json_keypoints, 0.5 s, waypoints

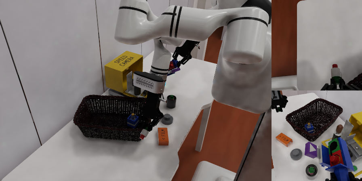R 291 -153 186, 34 55 -77, 90 -44 9, 28. L 230 229 129, 0 32 -95, 100 -9 -4, 12. Camera -50 783 731, 42 -70 -58, -86 -51 0
{"right": {"points": [250.0, -218.9, 277.6, 269.4, -142.9, 183.7, 312.3, -163.7, 187.9]}, "left": {"points": [230.1, 190.0, 242.1, 245.5, 227.5, 128.1, 213.5, 230.5, 129.2]}}

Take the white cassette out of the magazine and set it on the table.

{"right": {"points": [250.1, -218.8, 277.7, 281.9, -148.9, 185.0, 299.8, -157.6, 186.7]}, "left": {"points": [236.3, 228.4, 195.3, 232.0, 275.2, 84.5, 212.8, 269.6, 84.7]}}
